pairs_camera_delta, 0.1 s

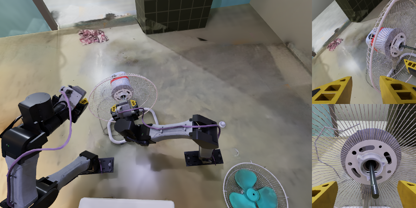R -159 3 800, -29 -77 56, 95 -28 11, 73. L -297 -25 628, 22 -53 82, 81 57 15, 34. Camera 1088, -1 -49 -87

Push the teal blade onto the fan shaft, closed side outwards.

R: position x=+39 y=+21 z=-30 rotation rx=-8.0 ry=-6.0 rz=+3.7 grip=+15 | L: position x=-5 y=+10 z=+9 rotation rx=-3.3 ry=-1.7 rz=-0.6 grip=+1
